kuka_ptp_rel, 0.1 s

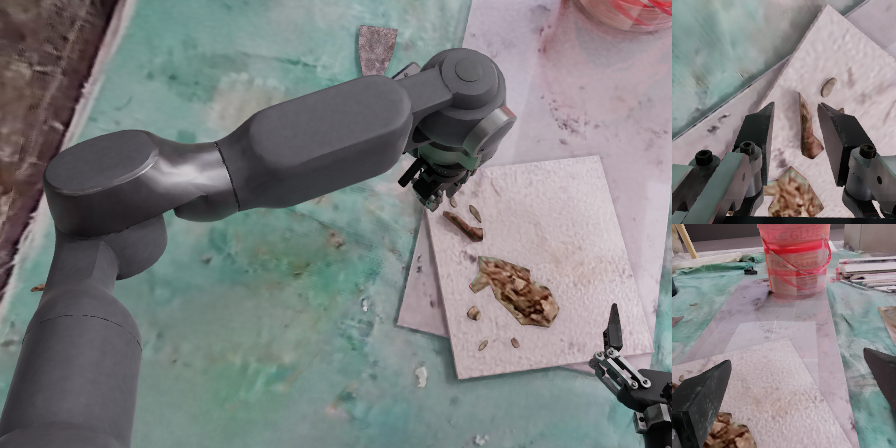R joints -101 76 34 128 13 -12 -1, 417 -216 193, 95 14 -26, 15 -99 0, 88. L joints -2 -70 45 -74 -152 -16 -83, 538 47 68, 7 -4 -100, 84 -54 8, 30. Camera 93 59 1028, 36 11 -93, 30 -96 0

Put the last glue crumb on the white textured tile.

L: PTP_REL {A1 0.43, A2 2.28, A3 -0.40, A4 -2.43, A5 -0.13, A6 -1.46, A7 -0.47}
L: GRIP(32.7)
